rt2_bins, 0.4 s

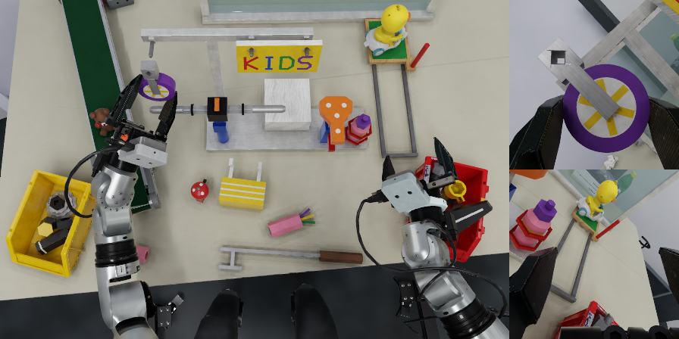R 357 -253 158, 99 2 -17, 13 -71 70, 81. L 434 158 250, 82 -46 36, -9 -71 -70, 56. Camera 138 14 821, 28 0 -96, -2 -100 0

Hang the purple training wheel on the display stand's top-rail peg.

0 128 128 128 128 128 128 1 133 129 125 128 128 128 116
